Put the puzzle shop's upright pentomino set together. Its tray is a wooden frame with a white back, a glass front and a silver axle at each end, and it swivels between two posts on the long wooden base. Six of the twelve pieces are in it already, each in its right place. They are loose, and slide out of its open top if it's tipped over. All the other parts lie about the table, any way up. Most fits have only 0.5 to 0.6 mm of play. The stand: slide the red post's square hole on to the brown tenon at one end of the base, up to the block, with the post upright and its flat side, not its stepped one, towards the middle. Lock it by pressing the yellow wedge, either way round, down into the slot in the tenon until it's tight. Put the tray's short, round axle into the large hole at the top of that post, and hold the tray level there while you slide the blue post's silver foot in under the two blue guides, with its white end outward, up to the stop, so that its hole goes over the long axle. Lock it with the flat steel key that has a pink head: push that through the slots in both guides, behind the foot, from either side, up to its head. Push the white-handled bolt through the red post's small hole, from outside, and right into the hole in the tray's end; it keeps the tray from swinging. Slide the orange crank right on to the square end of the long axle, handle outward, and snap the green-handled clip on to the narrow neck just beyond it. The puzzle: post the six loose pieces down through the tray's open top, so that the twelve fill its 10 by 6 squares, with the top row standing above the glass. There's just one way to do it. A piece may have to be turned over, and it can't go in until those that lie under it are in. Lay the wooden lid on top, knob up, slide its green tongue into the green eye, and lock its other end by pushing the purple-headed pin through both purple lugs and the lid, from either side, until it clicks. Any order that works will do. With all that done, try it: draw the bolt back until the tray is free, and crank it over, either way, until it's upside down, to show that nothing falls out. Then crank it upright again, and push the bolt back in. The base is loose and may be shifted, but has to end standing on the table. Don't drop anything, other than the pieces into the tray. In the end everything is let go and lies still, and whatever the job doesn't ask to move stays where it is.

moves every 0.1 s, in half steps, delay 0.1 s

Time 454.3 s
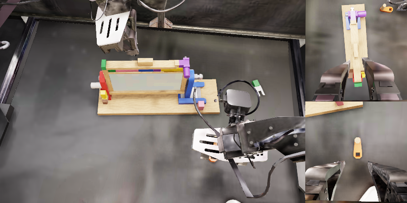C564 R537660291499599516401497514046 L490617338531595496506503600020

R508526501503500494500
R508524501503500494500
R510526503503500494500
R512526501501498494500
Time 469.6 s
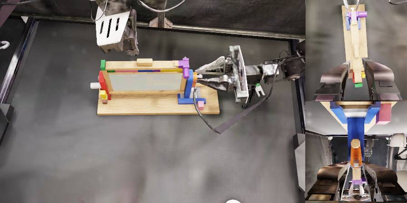C564 R525647337402518499499501600022 L490617338531595496506503600020

R495498492
R497500494
R497500494
R498498496
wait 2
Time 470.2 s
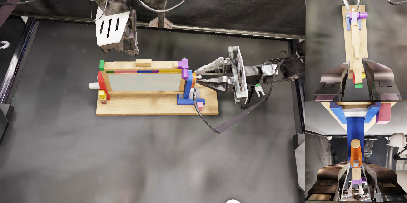C564 R525647337402518498498501600022 L490617338531595496506503600020

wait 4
R500500500500498500514
R502502500500500500513
R500500502500500500511
R507504507
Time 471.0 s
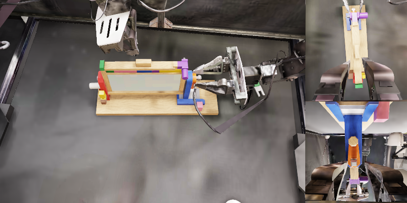C564 R524646335402517496496501600034 L490617338531595496506503600020

R527504510
R541500510
R549496510
R537496507
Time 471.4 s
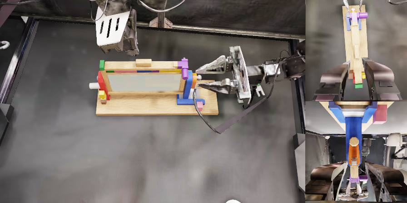C564 R527647336402518496496501600034 L490617338531595496506503600020

R542486502
R550472502
R543476504
R527490506
